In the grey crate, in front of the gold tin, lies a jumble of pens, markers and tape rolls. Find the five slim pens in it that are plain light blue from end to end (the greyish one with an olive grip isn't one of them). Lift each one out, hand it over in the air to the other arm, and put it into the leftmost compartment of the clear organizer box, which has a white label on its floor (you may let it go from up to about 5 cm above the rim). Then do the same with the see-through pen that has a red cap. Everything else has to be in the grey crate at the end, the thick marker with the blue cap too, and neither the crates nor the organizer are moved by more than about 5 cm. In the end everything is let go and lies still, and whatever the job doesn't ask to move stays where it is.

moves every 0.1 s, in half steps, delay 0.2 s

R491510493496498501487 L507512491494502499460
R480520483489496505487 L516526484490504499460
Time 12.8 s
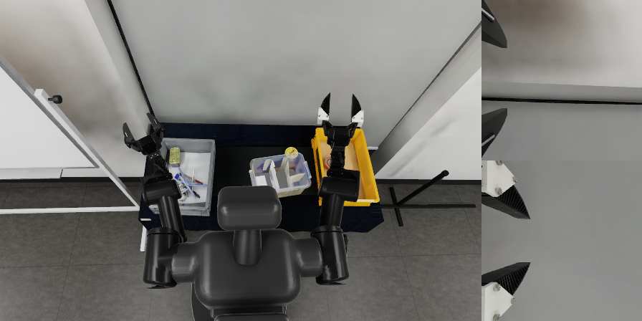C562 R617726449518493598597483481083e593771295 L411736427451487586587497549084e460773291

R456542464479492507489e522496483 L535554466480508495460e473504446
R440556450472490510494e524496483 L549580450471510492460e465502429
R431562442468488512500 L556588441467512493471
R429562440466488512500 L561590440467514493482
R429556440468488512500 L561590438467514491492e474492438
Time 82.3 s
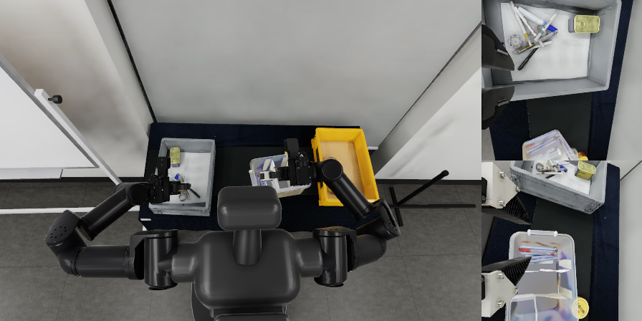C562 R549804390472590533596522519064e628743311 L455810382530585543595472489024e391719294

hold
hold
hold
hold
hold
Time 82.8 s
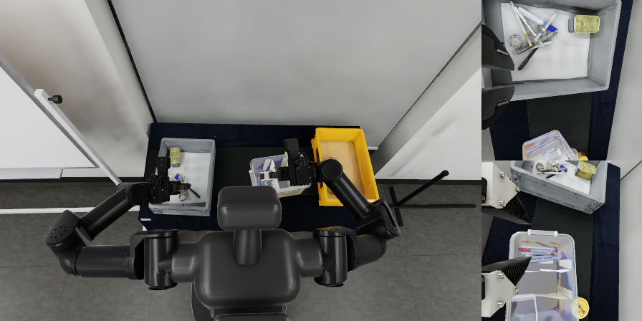C562 R549805390472590533596522519064e628743311 L455810382530585543595472489024e391719294

hold
hold
hold
hold
hold
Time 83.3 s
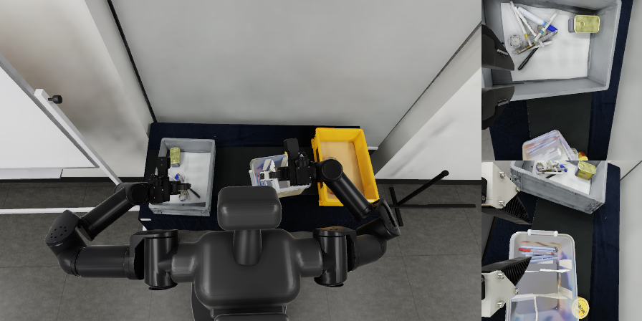C562 R549805390472590533596522519064e628743311 L455810382530585543595472489024e391719294

done
